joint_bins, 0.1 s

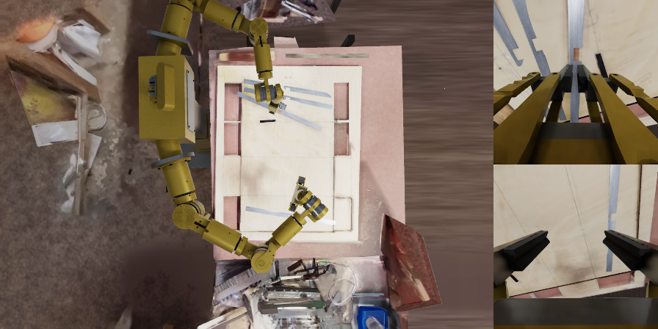R joints 5 46 1 -72 91 96 63, 473 -384 144, 0 1 -100, -32 -95 -1, 90. L joints 3 101 4 -57 -89 86 -59, 389 36 59, 1 0 -100, -41 -91 0, 8. Camera 278 -312 2025, -2 4 -100, 100 -2 -2

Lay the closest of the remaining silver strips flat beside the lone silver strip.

128 128 128 128 128 128 128 255 126 129 126 124 127 130 133 7
